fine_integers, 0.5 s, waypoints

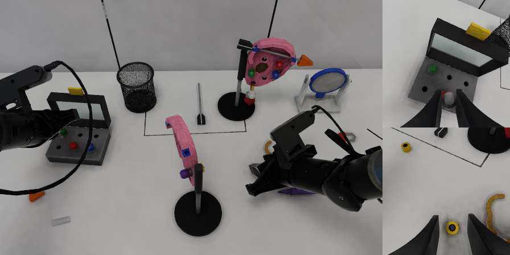R 364 -142 39, 59 40 -70, 56 -83 -1, 31. L 404 280 123, 65 -5 -76, 20 -95 23, 15. Camera 2 0 623, 62 0 -78, -1 -100 -1
36358,-14212,3862,-25899,-7857,-10759,3108,40385,27961,12342,27796,4109,10223,1505

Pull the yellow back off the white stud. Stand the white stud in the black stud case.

36374,-14230,3873,-25896,-7873,-10765,3044,41654,29871,9686,28828,773,11751,0
